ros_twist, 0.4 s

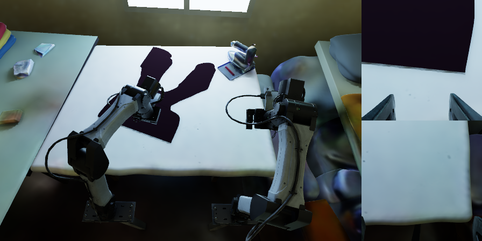R 275 -320 299, 45 0 -89, -3 -100 -1, 98. L 365 112 163, 23 -3 -97, -23 -97 -2, 50. Camera -107 -39 917, 52 2 -85, 2 -100 0

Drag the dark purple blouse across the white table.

right_twist: {linear: {x: 0.000, y: 0.000, z: 0.000}, angular: {x: 0.00, y: 0.00, z: 0.00}}
right_gripper: {position: 0.098}
left_twist: {linear: {x: 0.049, y: -0.105, z: -0.092}, angular: {x: 0.02, y: 0.14, z: -0.11}}
left_gripper: {position: 0.045}
